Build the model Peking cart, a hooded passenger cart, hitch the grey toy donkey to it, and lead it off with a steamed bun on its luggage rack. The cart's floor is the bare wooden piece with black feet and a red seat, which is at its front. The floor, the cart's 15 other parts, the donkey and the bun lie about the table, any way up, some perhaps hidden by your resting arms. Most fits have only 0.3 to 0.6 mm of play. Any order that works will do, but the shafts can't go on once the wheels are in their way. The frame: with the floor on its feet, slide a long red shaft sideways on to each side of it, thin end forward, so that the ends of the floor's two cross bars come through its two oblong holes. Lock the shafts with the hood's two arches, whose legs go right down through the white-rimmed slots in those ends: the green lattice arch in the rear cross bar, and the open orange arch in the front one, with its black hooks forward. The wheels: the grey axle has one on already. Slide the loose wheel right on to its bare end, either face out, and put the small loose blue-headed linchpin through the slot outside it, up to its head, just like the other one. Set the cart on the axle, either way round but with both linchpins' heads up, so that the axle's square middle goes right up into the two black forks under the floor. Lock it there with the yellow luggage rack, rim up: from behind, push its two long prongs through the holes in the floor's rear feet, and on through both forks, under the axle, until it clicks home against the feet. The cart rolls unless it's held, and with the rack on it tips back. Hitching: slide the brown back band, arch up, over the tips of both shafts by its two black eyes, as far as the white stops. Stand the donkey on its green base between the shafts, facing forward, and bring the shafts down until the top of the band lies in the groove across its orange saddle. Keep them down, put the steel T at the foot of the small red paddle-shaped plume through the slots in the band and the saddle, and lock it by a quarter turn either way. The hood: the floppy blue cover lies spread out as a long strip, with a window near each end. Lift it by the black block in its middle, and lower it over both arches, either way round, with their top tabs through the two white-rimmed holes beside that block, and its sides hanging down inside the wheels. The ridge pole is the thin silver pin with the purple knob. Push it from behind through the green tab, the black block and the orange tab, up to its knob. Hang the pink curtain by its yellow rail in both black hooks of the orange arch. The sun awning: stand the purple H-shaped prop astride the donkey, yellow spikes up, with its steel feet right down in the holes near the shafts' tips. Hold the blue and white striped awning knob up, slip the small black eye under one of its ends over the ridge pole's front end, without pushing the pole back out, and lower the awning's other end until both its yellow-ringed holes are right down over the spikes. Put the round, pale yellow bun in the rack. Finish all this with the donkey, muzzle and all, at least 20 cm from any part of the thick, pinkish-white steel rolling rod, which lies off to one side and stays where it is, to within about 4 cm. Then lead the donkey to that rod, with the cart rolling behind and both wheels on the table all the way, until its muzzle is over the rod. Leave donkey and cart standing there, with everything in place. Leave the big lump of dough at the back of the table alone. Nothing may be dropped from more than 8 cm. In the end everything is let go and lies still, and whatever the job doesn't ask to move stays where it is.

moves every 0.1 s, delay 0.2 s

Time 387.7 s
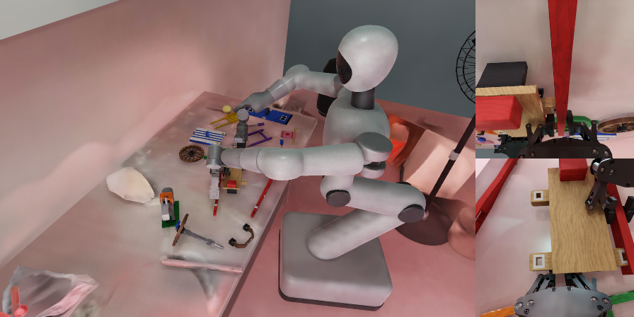C541 R509749519494570429400500509013e579666595 L486742504504587550400501507019e541652429

L498487501
L488492502
L478496502
L483500502
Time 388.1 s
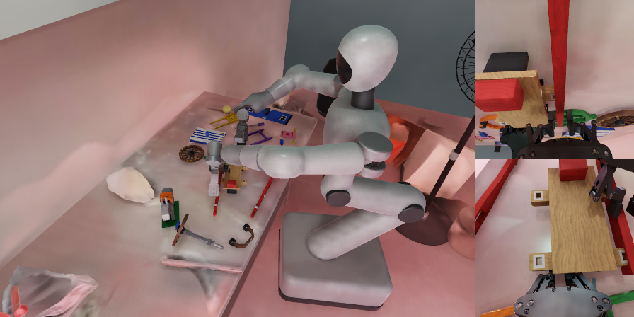C541 R509749519494570429400500509013e579666595 L484737504505587550400501507019e541651430

L491505501
L493508500
L497511500
L502513500
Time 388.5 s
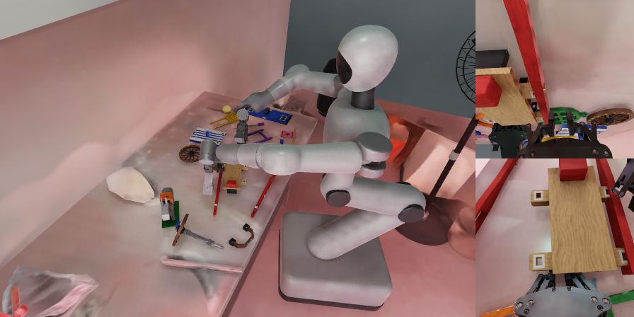C541 R509749519494570429400500509013e579666595 L478738505504586550400501507019e541654435

L506509499
L509506499
L505502499
L504500500
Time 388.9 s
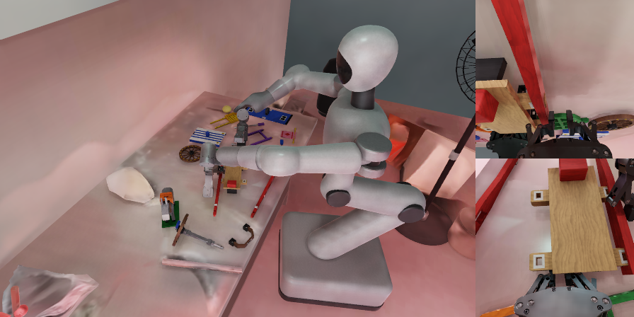C541 R509749519494570429400500509013e579666595 L480741505504587550400501507019e541655435

L506500500
L507500499
L507499500
L506499500
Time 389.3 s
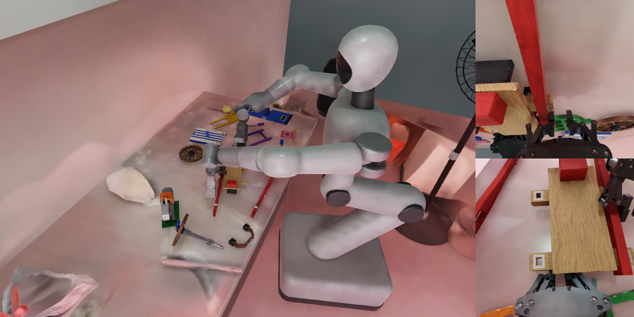C541 R509749519494570429400500509013e579666595 L482742505504587550400501507018e541654433

L505499501
L502499500
L502499501e500504497
L502500501e500504498
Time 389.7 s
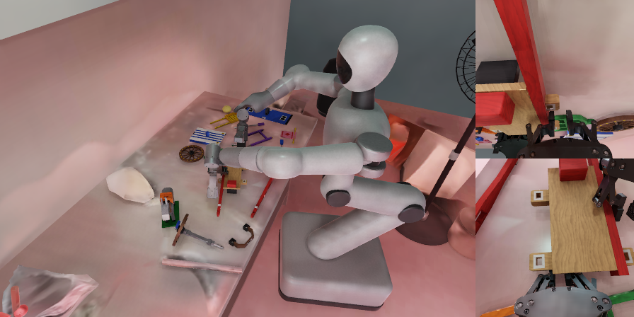C541 R509749519494570429400500509013e579666595 L483742504504587550400500507018e541653430

L502501502
L502501501
L502501501
L502501501
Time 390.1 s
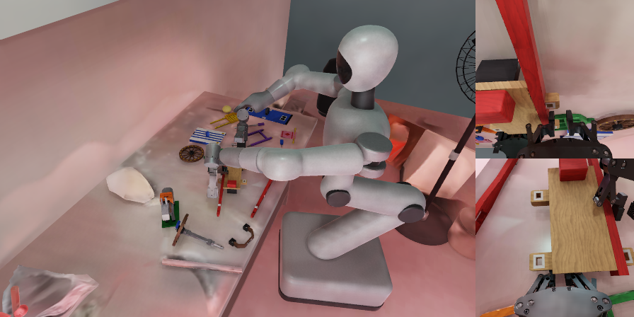C541 R509749519494570429400500509013e579666595 L483741504504587550400500507017e541654430

L502501501
L502501501
L502501500
L502501500
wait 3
R500500500500500500514 L499500500
R500500500500500500509 L497500501
R500499502500500500507 L495496501
R500498503 L492491500
R501495505 L491484499
R501492506 L492479500
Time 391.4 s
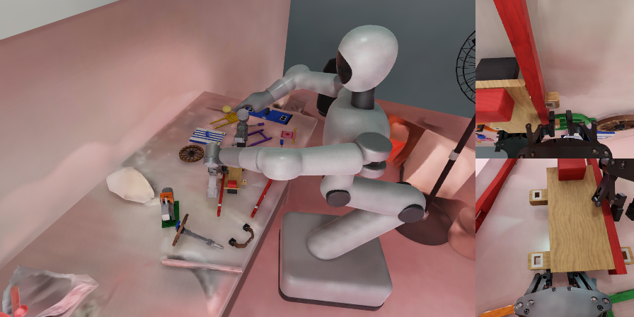C541 R509749520494570429400500509021e579666596 L483740505505587550400502508017e541653431

R501490508 L493478500
R501489509 L495478500
R501490508 L496486499
R501492505 L496493500
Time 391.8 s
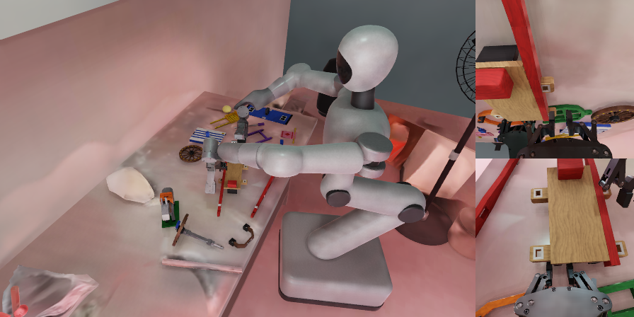C541 R509746523493570429400500509021e580664597 L482733505505587549400502508017e541650431

R501494503 L497497500
R501494503 L497497500
R501494504 L497497500
R501495503 L497497500
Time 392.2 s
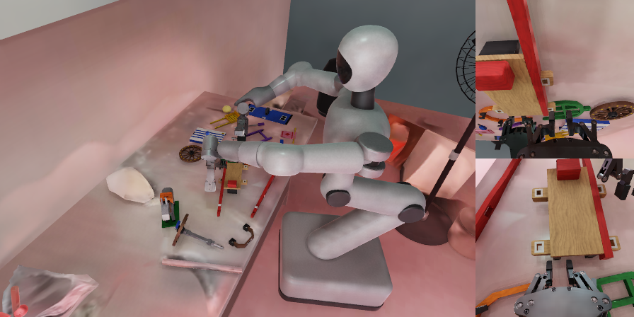C541 R509743525493570429400500509021e582663599 L482732505505587549400501508017e541649430

R501497501 L497497500
L497498499
L497498499
L497498499
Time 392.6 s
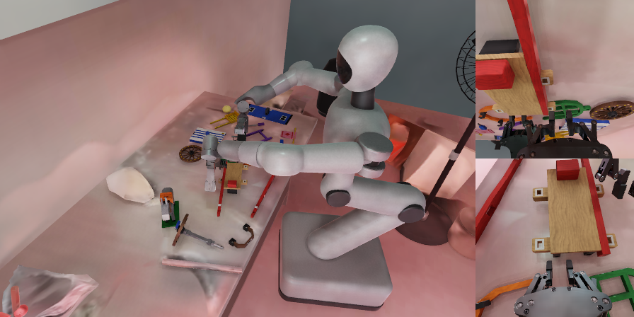C541 R509742526494570429400500509021e582662599 L482732505505587550400501508017e541649430

L497498500
L497498500
L497499500
L498499500
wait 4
R503495498501495506506 L500494498500493496538
R507490496503489512506 L502489495499486492538
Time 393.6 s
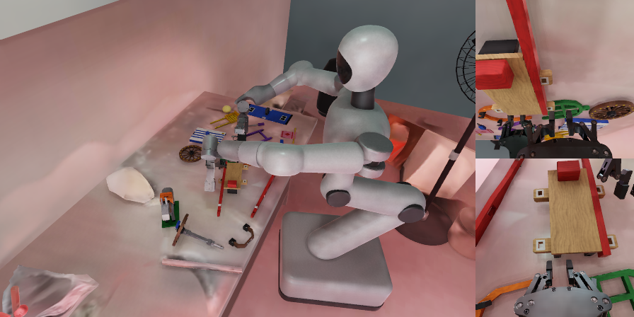C541 R509742526494570429400500509021e583662600 L481732505504587550400501507017e541649430

R509487495503487514500 L502487494499484491526
R509488495503488513500 L503487494500484491508
R509490496503488513500 L504489494500483491500
R510491496503487513500 L504490494499483491500
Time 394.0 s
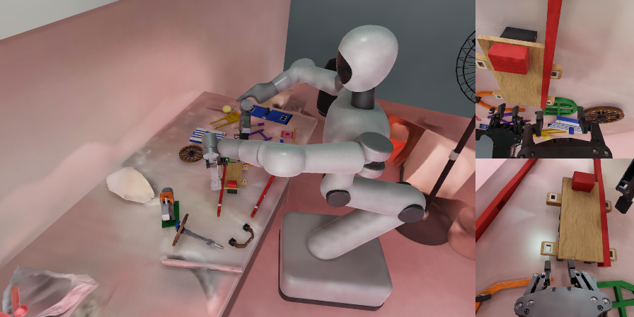C541 R512738524492572431402482492026e585659602 L483727503505587550402514485054e541647427

R510493496503487513500 L504491494499484491500
R510493495503487513500 L503492494500484491500
R510494495504487513500 L503493494500483491500
R510494495504487513500 L504494494499483490500
